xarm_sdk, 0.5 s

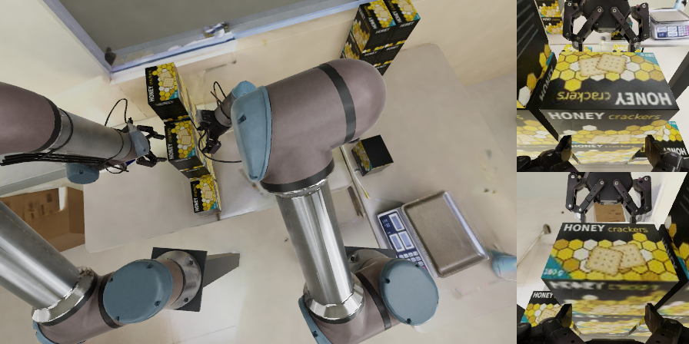R 470 248 325, -13 63 -77, 98 21 0, 88. L 440 387 324, 12 -63 -77, -98 -19 0, 88. Camera 83 1 1175, 29 4 -96, -1 -100 -4
right.set_servo_cartesian([469.7, 247.7, 325.3, 179.8, -40.0, 102.4])
right.set_gripper_position(850)
left.set_servo_cartesian([440.4, 386.8, 323.7, 179.7, -39.7, -78.6])
left.set_gripper_position(850)

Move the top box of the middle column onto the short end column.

right.set_servo_cartesian([465.5, 267.8, 319.7, 179.8, -39.9, 102.4])
left.set_servo_cartesian([444.5, 365.9, 318.2, 179.6, -39.8, -78.5])
